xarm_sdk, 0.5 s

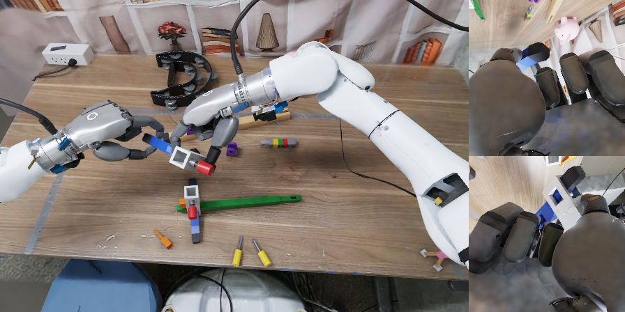R 437 86 246, -48 21 -85, -45 -89 4, 31, tips -38 -145 234, -37 -186 234, -9 -140 134, 11 -142 126, 27 -153 114. L 497 178 219, 15 -67 -73, 80 -36 49, 18, tips -37 155 225, -38 181 226, -13 148 138, 9 151 137, 24 157 119. Camera 111 -3 786, 53 2 -85, 3 -100 0
right.set_servo_cartesian([437.4, 86.2, 245.8, 177.6, 31.6, -28.1])
right.set_gripper_position(270)
right.move_thumb(-37.6, -145.1, 233.7)
right.move_index(-37.2, -185.7, 234.3)
right.move_middle(-8.6, -139.9, 134.0)
right.move_ring(11.1, -142.1, 126.2)
right.move_little(27.2, -152.7, 113.8)
left.set_servo_cartesian([497.2, 178.5, 219.3, 146.2, 28.8, 48.1])
left.set_gripper_position(165)
left.move_thumb(-37.1, 154.6, 225.3)
left.move_index(-37.6, 181.2, 226.1)
left.move_middle(-13.0, 148.4, 138.3)
left.move_ring(9.0, 150.8, 137.3)
left.move_little(24.0, 157.3, 119.4)

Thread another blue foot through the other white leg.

right.set_servo_cartesian([437.6, 86.3, 245.7, 177.5, 31.5, -28.2])
right.set_gripper_position(0)
right.move_thumb(-37.6, -144.9, 233.8)
right.move_index(-37.2, -185.8, 234.3)
right.move_little(27.1, -152.8, 113.8)
left.set_servo_cartesian([492.0, 164.0, 215.2, 146.4, 28.8, 48.2])
left.set_gripper_position(0)
left.move_thumb(-37.2, 154.5, 225.3)
